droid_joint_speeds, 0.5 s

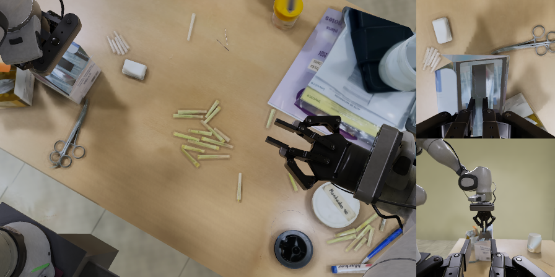R joints -120 -20 113 -137 93 70 -147, 444 -60 319, -6 100 0, 100 6 0, 30. L joints -49 -21 69 -150 31 137 86, 404 433 160, 0 1 -100, -100 4 0, 13. Camera 240 -39 1095, 18 10 -98, 48 -87 0

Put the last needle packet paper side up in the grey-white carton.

[0.00, 0.00, 0.00, 0.00, 0.00, 0.00, 0.00, 0.66, -0.36, 0.21, 0.41, -0.02, -0.13, 0.25, 0.12, 1.00]
